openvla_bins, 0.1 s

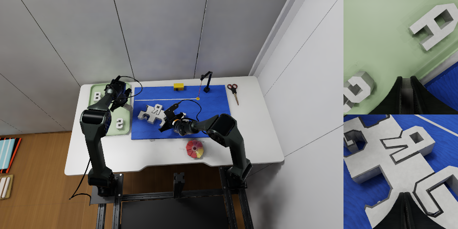R -36 28 1125, -48 -17 86, 76 -57 31, 0. L -292 -57 1131, -17 35 92, 55 -75 38, 9. Camera 1057, 0 -47 -88

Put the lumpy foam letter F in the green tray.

128 128 128 128 128 127 0 122 130 128 128 121 115 0
